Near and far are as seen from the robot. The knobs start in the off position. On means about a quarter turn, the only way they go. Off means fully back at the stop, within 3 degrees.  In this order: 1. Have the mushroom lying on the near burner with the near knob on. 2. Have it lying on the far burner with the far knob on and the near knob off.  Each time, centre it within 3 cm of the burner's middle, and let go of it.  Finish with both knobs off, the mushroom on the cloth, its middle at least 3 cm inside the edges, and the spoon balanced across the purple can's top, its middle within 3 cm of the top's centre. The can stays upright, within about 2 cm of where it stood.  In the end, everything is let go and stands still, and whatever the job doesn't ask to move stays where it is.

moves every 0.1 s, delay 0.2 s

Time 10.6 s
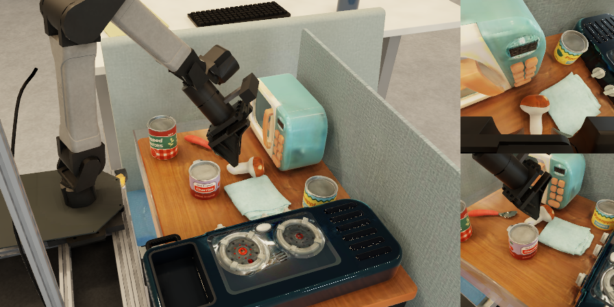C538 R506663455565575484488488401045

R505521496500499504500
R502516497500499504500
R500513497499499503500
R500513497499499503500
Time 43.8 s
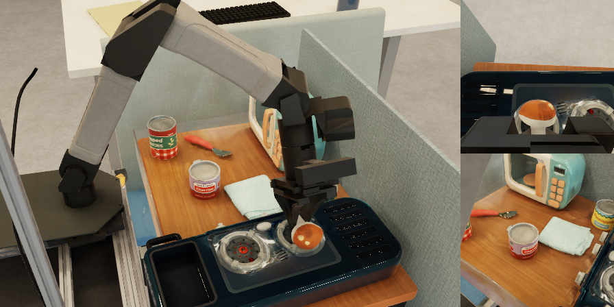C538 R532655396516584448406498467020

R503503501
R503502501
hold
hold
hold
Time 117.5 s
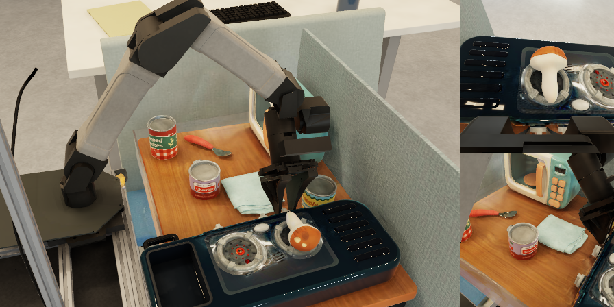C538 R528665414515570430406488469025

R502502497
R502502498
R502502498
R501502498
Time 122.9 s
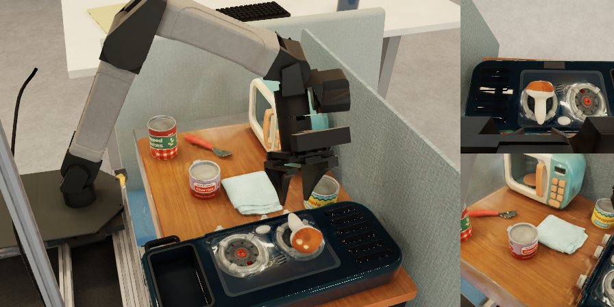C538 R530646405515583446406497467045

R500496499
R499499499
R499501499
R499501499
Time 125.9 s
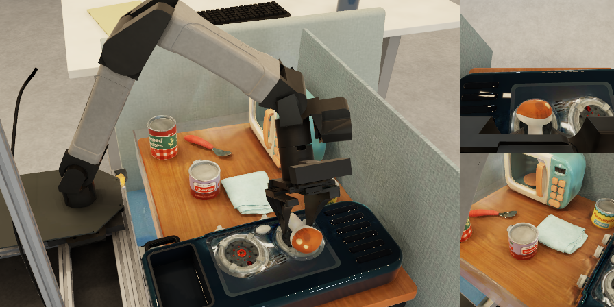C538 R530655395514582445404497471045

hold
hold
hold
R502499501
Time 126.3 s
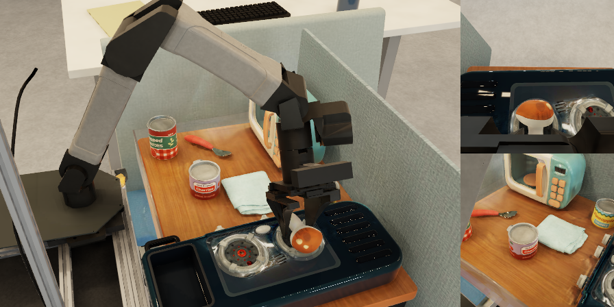C538 R530656395514582445405497470045

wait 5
R501500500501500499465
R501500500501500499465
R499500500500500500479
R497500499500501501490
R496500499500501501490
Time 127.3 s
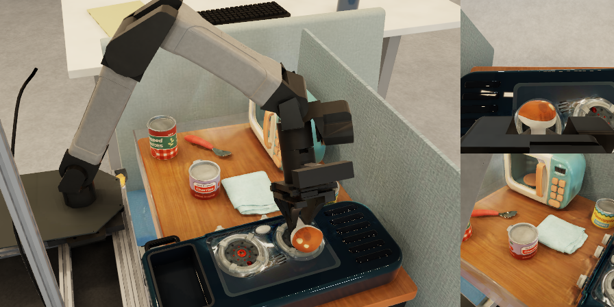C538 R532656395516583446405499470020

R496500499499501501490
R496500499
R496500499
R496500499
R496500499
R496500499
R497500499
R497499499
R497499499
R498499499
hold
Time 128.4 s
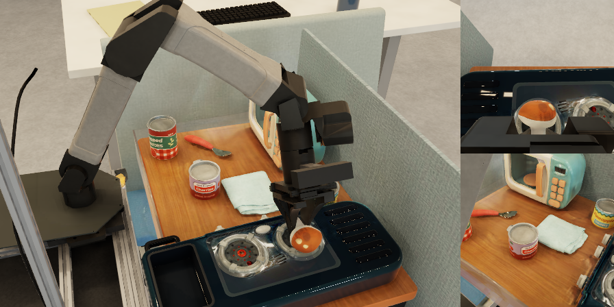C538 R531656395515583446404498471020

hold
hold
hold
hold
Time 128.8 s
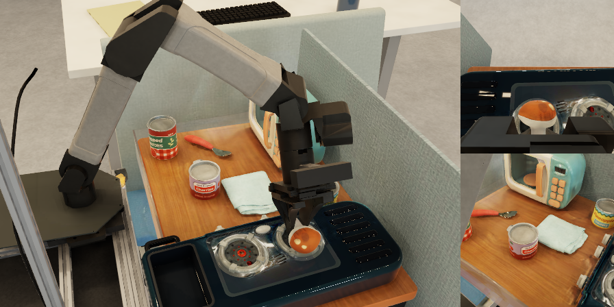C538 R531656395515582445404497471020

R502481503501495499490
R503462506501490498490
R503450521500473495490
R506440536500457490490
R501454551500445490490
R498475559500439492490
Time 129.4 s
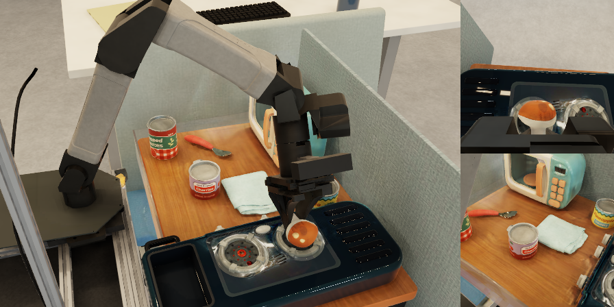C538 R528647397522582447410497456020

R494495560500438497490
R491503559500437499490
R491499559501437498490
R491494560502436495490
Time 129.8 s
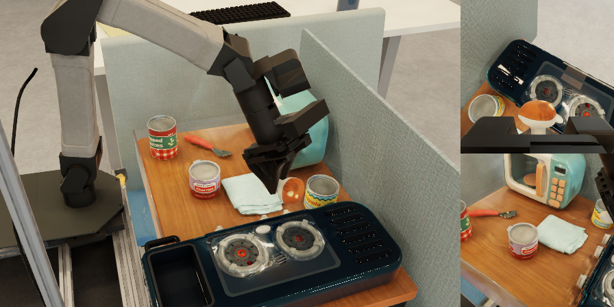C538 R520645413546583468447497415020

R495493560503438492490
R496495560503440491490
R502512551503451491490
R506527542503461491490
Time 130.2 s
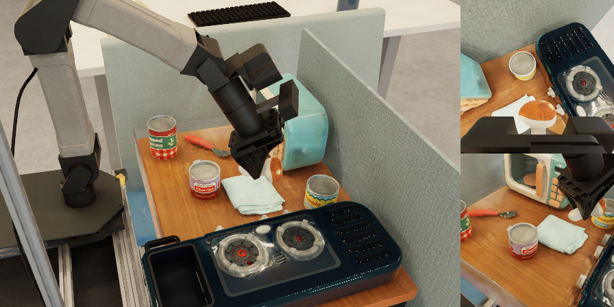C538 R513647428554584499501498400020

R508539526503476493490
R510546516503487494490
R510539511502493495490
R510527510503495495490
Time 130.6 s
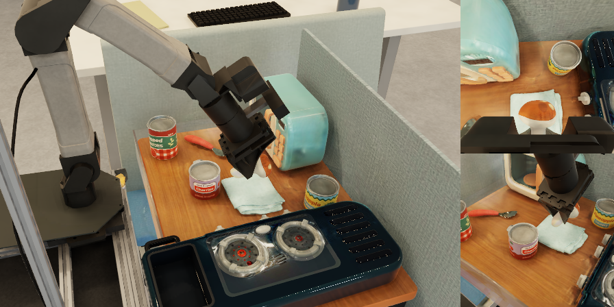C538 R509660435552585513527499404020

R513512510503495494490
R513506510503495494490
R511503509503495495490
R507503509502495497490
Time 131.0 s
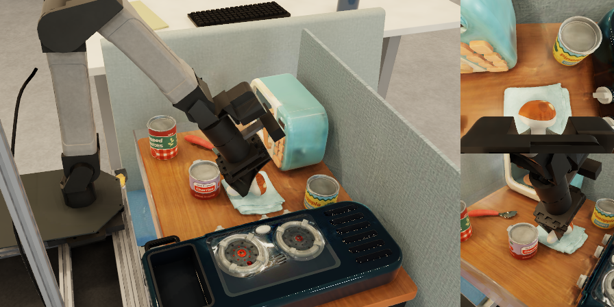C538 R509667435551585514527499404020

R506502509502495497490
R506502508502495497490
R506502508502495498490
R506502508502495498490
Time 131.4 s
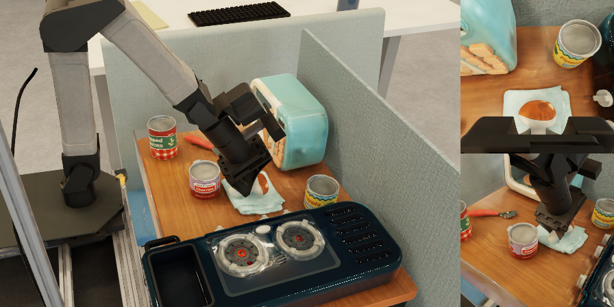C538 R509668435552584514527499404020

R505501507502496498490
R504499506502497498490
R502500504
R501500502
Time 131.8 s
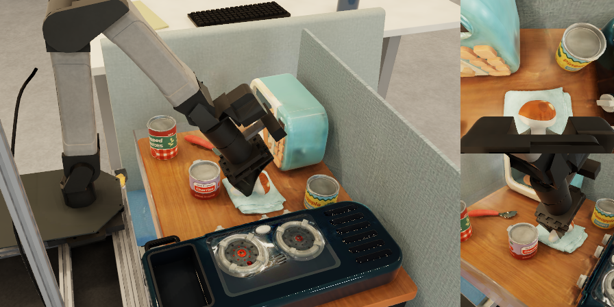C538 R510668436553583517530500405020

hold
hold
hold
R499501499
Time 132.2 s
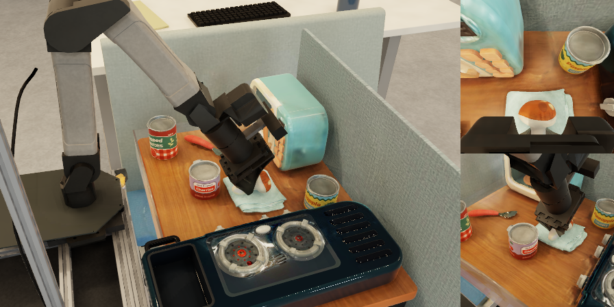C538 R511668437554583518531500405020

R500502498
R500502495
R501502493500500501490
R502502490
R502502488
R503501486
R503501485
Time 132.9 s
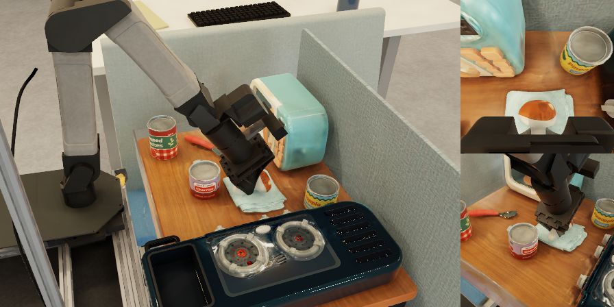C538 R511669437553582520533501406020

R502501488
R502501490
R501501492
R501501492498502501490
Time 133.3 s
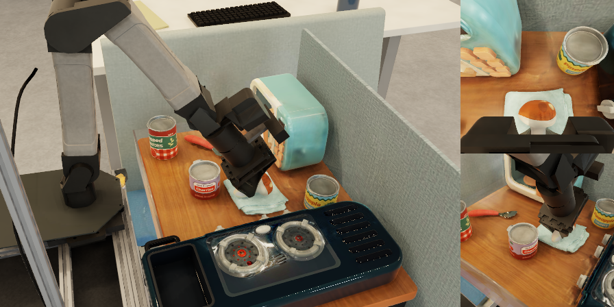C538 R511669435553582520534502406020

R501500492498503501490
R501500492498503501490
R501500492498503501490
R501500493
R500500495
R499500497
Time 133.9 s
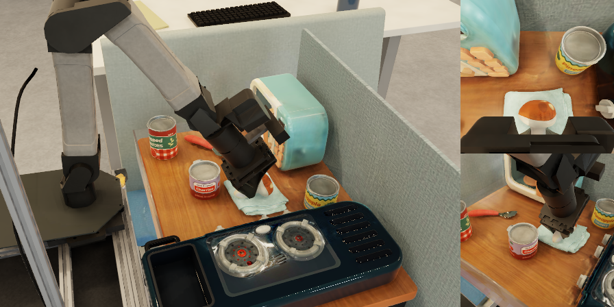C538 R512669434553582520533501406020

R499500498
R499500498
hold
hold
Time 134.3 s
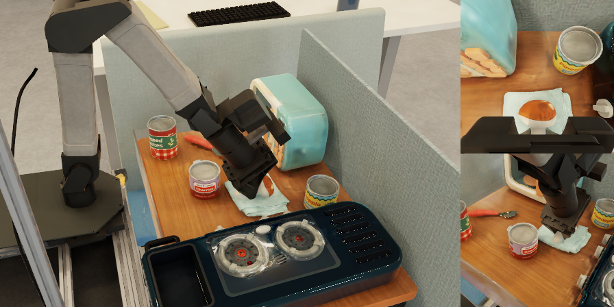C538 R512669434553583519532501405020

hold
hold
hold
R499500501501499500521
R500500501501499500521
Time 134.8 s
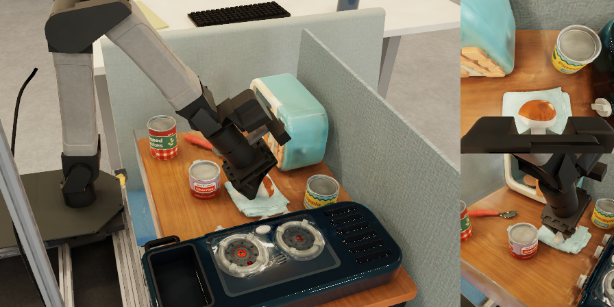C538 R512669433553583518532500405020

R500500501501499500517
hold
hold
hold
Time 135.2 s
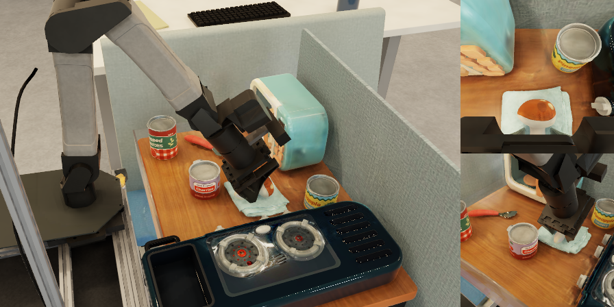C538 R511669433552583517531500405041

R492487500500500501500
R484474498500501504500
R476461503500508506500
R475450508501514507500
R473461528501526510500
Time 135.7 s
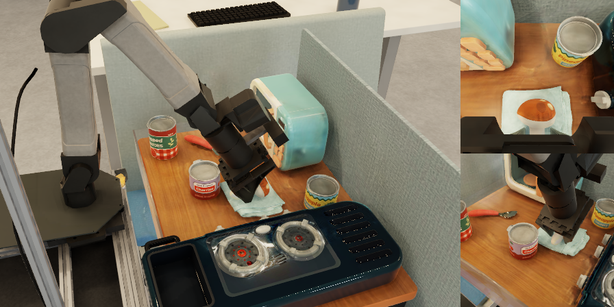C538 R507666432548586516530501405041

R465478545501536515500
R456495556500541520500
R453503554499545522500
R456504551498548522500
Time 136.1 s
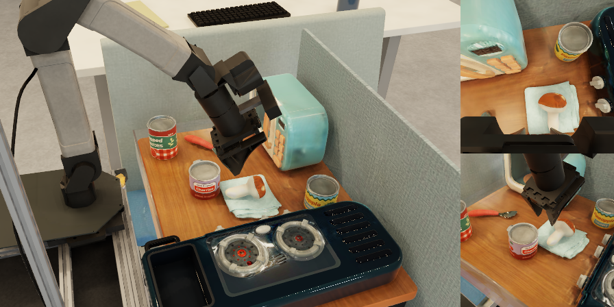C538 R500655446541591508509505401041

R458500552498548520500
R464495555499546517500
R467492558500544514500
R476495553502537511500
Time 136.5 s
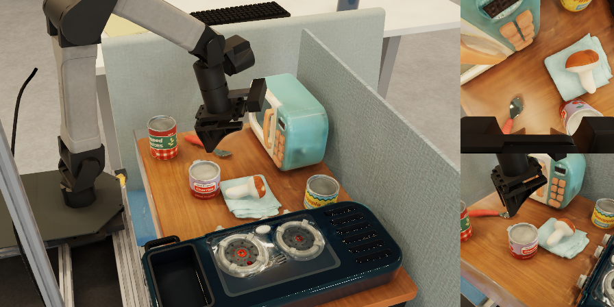C538 R488656465520598494471500404041

R482499549504530508500
R488504531504519505500
R493507518504510502500
R495505510503505500500
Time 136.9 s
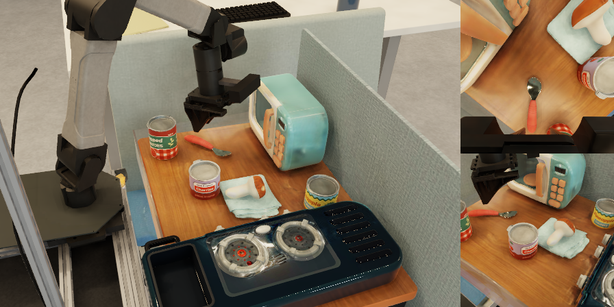C538 R483656479510599490446496416041

R497503508503503500500
R496503508503502500500
R496503508503502500500
R496503508503501500500
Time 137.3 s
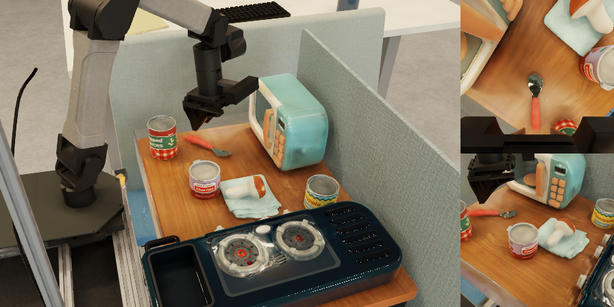C538 R483657479509599490443497418041

R496503508
R496503507
R497503505
R499501503
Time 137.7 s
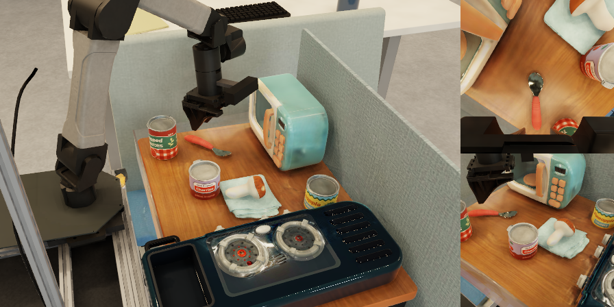C538 R482657480509599491442497418041

R501500502
R502499501
hold
hold
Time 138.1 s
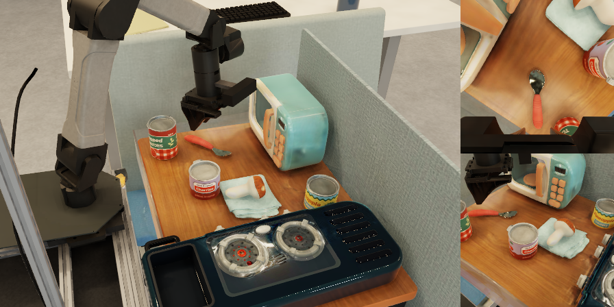C538 R482658481509599492442499419041

hold
R502508502500498499500
R504517504501497498500
R503524503501496499500
R501528500499496500500
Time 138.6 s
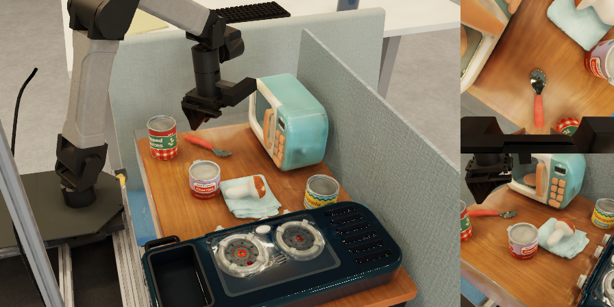C538 R483658482510599493442500419041

R501526499499497500500
R502522499
R502517499
R502513499499498500500
